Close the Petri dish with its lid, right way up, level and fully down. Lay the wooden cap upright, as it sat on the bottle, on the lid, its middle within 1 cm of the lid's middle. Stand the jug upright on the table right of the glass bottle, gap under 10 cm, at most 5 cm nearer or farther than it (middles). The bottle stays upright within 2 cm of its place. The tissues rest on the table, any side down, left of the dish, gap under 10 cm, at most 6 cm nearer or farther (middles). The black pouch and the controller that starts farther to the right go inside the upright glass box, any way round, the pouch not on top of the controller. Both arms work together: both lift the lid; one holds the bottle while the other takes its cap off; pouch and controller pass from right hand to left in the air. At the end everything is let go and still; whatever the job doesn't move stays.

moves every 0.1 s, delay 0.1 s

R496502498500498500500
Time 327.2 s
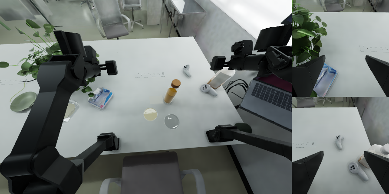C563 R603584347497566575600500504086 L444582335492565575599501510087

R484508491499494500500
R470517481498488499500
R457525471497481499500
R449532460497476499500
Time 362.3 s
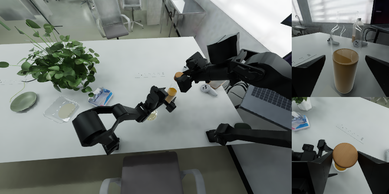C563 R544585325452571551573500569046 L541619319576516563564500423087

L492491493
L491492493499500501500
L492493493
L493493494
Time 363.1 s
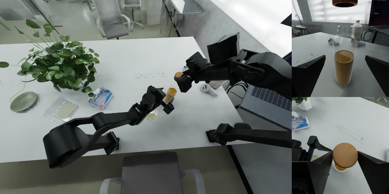C563 R544585325452571551573500569046 L536612314576519563564500423087

L500495498496501506500
L500496499498500504500
L499496498498500502500
L498497498498500502500
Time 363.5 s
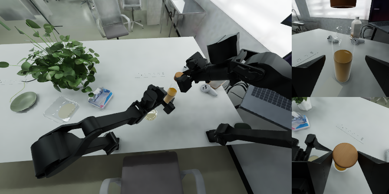C563 R544585325452571551573500569046 L536611313575526561563501422087

L498496498498501503500
L498497498498501503500
L499496497
L499496497499500502500
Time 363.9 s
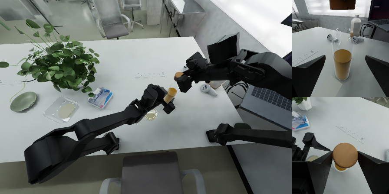C563 R544585325452571551573500569046 L535609312575530559562501422087

L498497498499500502500
L498498498498500502500
L498497498498500502500
L498496498499500502500
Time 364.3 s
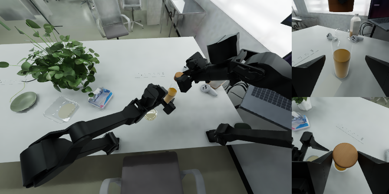C563 R544585325452571551573500569046 L535608311574533558562501421087

L498496497499501502500
L498496497499501502500
L498498498
hold
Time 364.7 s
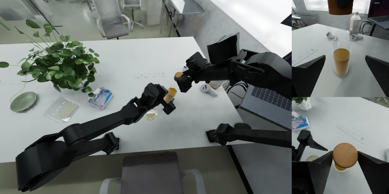C563 R544585325452571551573500569046 L534607310573536557561501421087

hold
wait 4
L501500496499501501500
L504500488499504502500
L506500477499509505500
